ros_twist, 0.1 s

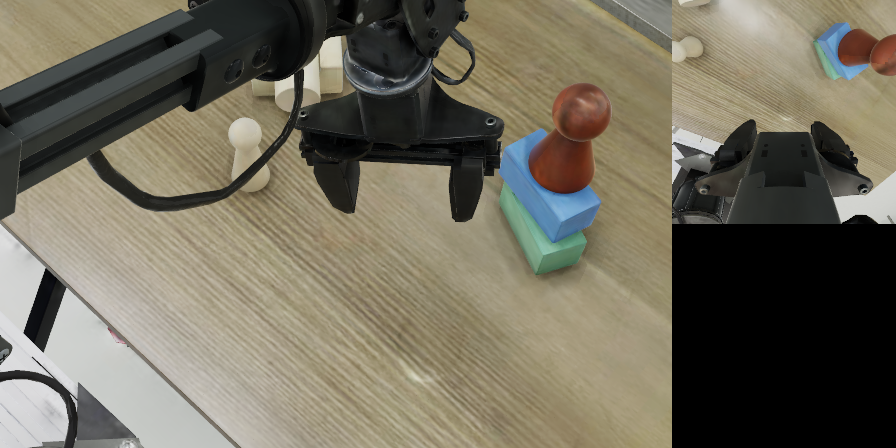R 251 -8 123, 2 -16 -99, 55 -82 15, 51. Camera 24 -171 601, 35 32 -88, 68 -73 0

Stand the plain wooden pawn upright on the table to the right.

twist: {linear: {x: -0.005, y: 0.235, z: -0.041}, angular: {x: 0.48, y: -0.03, z: -0.71}}
gripper: {position: 0.051}
